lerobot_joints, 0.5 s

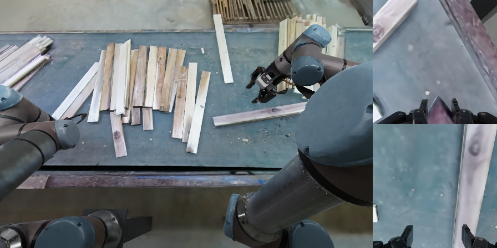R joints 69 -75 110 -115 -71 -122, 534 -272 100, -4 37 -93, -98 -17 -3, 72. L joints 97 -96 139 -132 -90 -54, 325 476 70, 0 0 -100, -87 49 0, 38. Camera 71 -3 767, 43 1 -90, 1 -100 -1
{"right_j1.pos": 69.2, "right_j2.pos": -74.6, "right_j3.pos": 109.7, "right_j4.pos": -115.0, "right_j5.pos": -71.3, "right_j6.pos": -122.0, "right_grip.pos": 82, "left_j1.pos": 96.5, "left_j2.pos": -96.1, "left_j3.pos": 138.5, "left_j4.pos": -132.0, "left_j5.pos": -90.2, "left_j6.pos": -53.7, "left_grip.pos": 43}

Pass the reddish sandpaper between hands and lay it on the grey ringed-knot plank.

{"right_j1.pos": 81.2, "right_j2.pos": -75.7, "right_j3.pos": 107.0, "right_j4.pos": -110.8, "right_j5.pos": -62.2, "right_j6.pos": -110.5, "right_grip.pos": 82, "left_j1.pos": 96.5, "left_j2.pos": -96.1, "left_j3.pos": 138.6, "left_j4.pos": -132.0, "left_j5.pos": -90.2, "left_j6.pos": -53.7, "left_grip.pos": 0}
